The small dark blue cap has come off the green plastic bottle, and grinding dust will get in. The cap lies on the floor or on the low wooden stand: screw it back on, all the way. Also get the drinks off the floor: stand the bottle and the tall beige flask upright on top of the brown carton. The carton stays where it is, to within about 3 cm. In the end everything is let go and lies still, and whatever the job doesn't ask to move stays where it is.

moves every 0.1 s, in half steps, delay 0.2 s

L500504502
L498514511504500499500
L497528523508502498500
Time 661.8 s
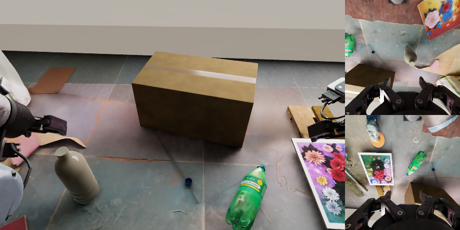C543 R595609342503588547400501505088 L418604348503586551400502502088

L494546534512502497500
L488564546516502496500
L483582551519504495500
L475596553524504497500
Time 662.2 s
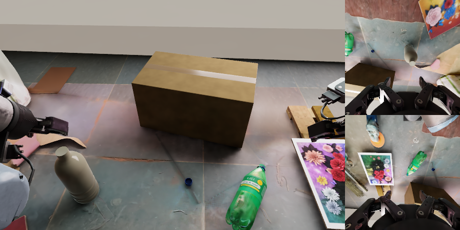C543 R595609342503588547400501505088 L417608351504584554400503503088

L468604548528504498500
L462610538531504499500
L455610527533504501500
L452608513531504503500
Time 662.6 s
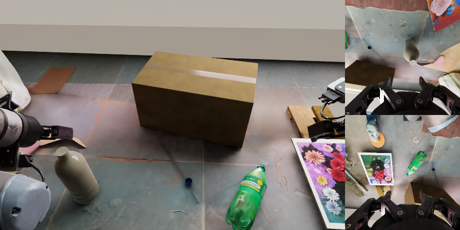C543 R595609342503588547400501505088 L414619358506578562400504504088

L451600501531504503500
L453590490528502504500
L457578481526502504500
L464562479521502503500
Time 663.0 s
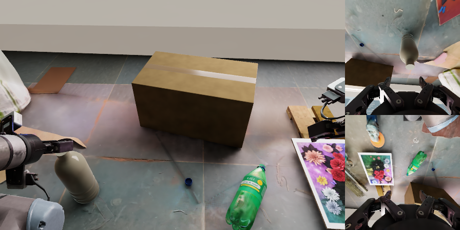C543 R595609342503588547400501505088 L409632359507569572400503506088

L473546482515502505500
L483530488511500502500
L490518492507500503500
L495510495
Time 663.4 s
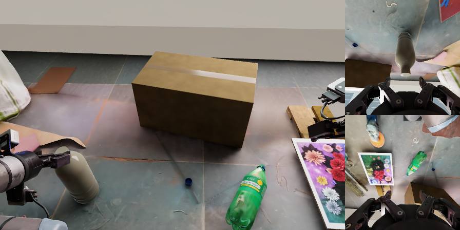C543 R595609342503588547400501505088 L405639357506564577400501507088

L497504497
L500502498
hold
hold
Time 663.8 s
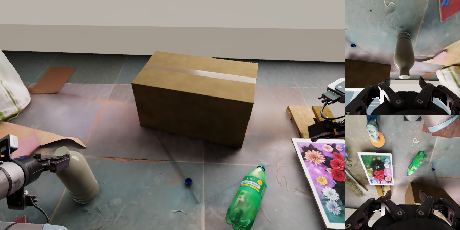C543 R595609342503588547400501505088 L404640357506562578400500507088

hold
hold
hold
L500510516
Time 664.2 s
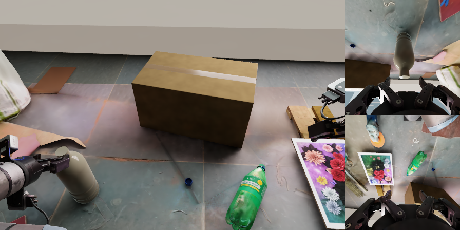C543 R595609342503588547400501505088 L404640357505562579400500507088

L501532547
L502556578
L503564583
L503552567
L502534545
L502518524
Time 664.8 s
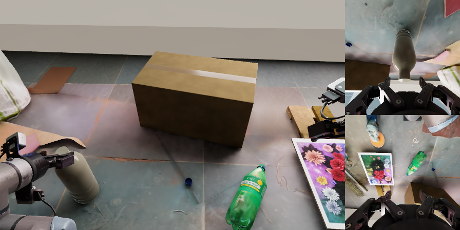C543 R595609342503588547400501505088 L404645364505562578400500507088

L501508512
L499504506
hold
hold
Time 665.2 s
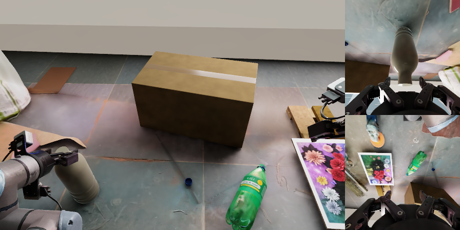C543 R595609342503588547400501505088 L405649367505562578400500507088

hold
hold
hold
hold
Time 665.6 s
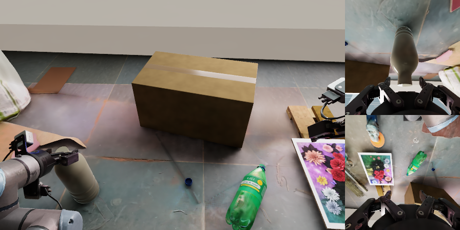C543 R595609342503588547400501505088 L405649368506562578400500507088

L500498500500500500460
L500498500500500500460
L500498500500500500460
hold
L500498498500500500460
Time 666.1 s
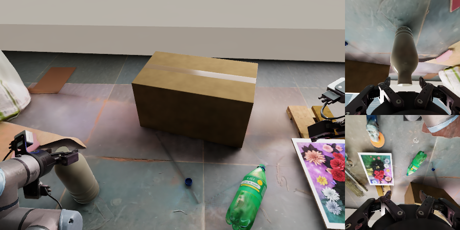C543 R595609342503588547400501505088 L405649368506562578400500507078

L500498500500500500460
L500500500500500500460
L500500500500500500460
L500500500500500500460
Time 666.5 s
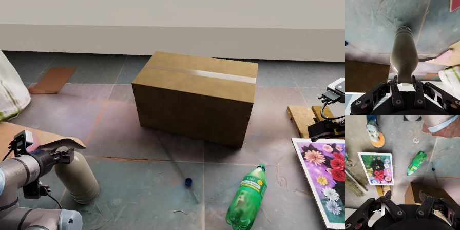C543 R595609342503588547400501505088 L405648368506562578400500507041

L500500500500500500460
L505482505500500500460
L511464512
L525436527
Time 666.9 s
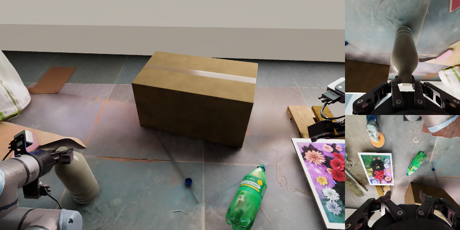C543 R595609342503588547400501505088 L405648368506562578400500507042

L538414540500502500490
L557394561
L571380578500504500490
L585372591
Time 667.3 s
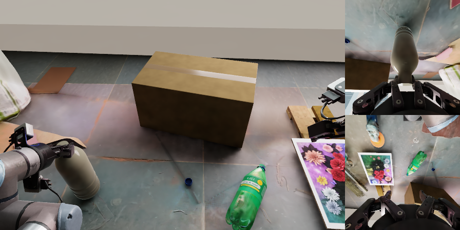C543 R595609342503588547400501505088 L408641372506562578400500508042

L568400572
L576402579500504500490
L579398584
L590388594500506500490
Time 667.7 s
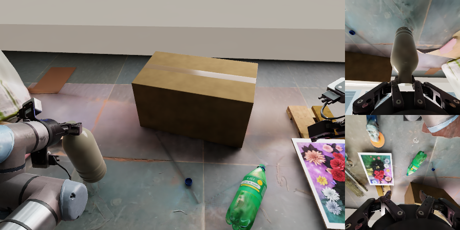C543 R595609342503588547400501505088 L417627381507562578400500509042

L596378603
L576406579
L579402582500504500490
L580400586
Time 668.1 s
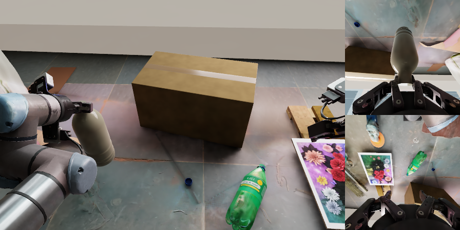C543 R595609342503588547400501505088 L427613392509562578401500511042

L588388595500504500490
L596380603500506500490
L576406581
L579404582
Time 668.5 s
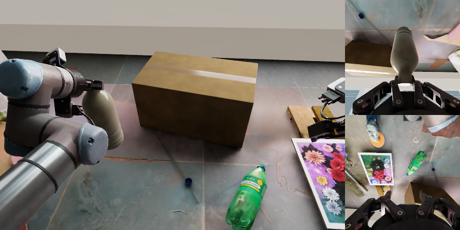C543 R595609342503588547400501505088 L435603401510562578401500513042

L581400586
L590388594500504500490
L590386598
L590388596500504500490
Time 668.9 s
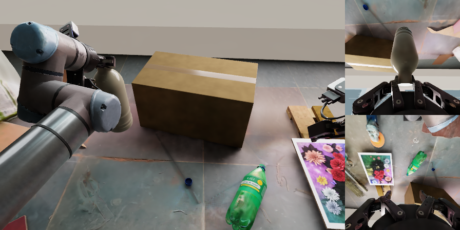C543 R595609342503588547400501505088 L446589413511562578401500515042

L579402584
L568416572500504500490
L549442550
L530464534
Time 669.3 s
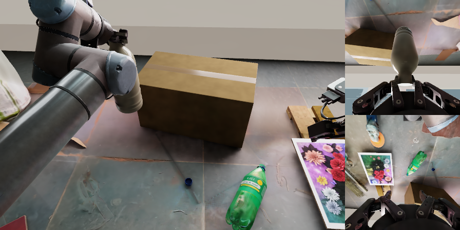C543 R595609342503588547400501505088 L457576424513562578401500516042

L517482519
L509492510
L505498505
L505500503
